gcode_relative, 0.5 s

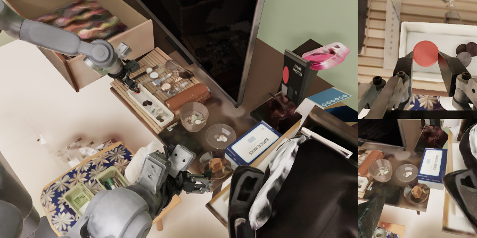R 425 -344 375, 79 20 -58, 25 -97 1, 88. L 621 190 54, 40 2 -92, 4 -100 0, 29. Camera 142 -593 1037, 41 44 -80, 73 -68 0

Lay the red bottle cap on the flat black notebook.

T2 G91 G1 X0.1 Y0.2 Z13.0 A0.0 B-0.1 C0.1 S23.8
